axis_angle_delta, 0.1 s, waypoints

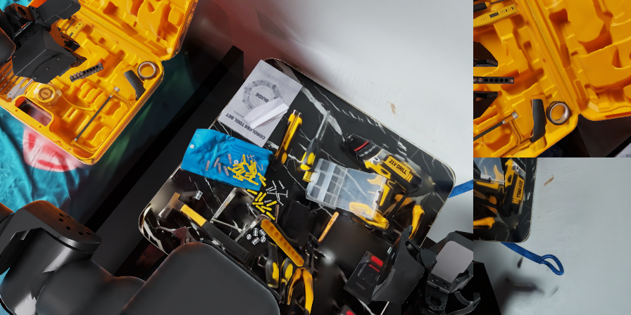R 463 -230 170, 81 12 -57, 14 -99 -1, 105. L 374 601 111, 42 -20 -88, -44 -90 -1, 27. Camera 43 -71 1364, 26 19 -95, 59 -81 0

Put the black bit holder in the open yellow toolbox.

left position: 0.0 -0.3 -0.2; rotation: -0.88 0.25 0.40 0.5
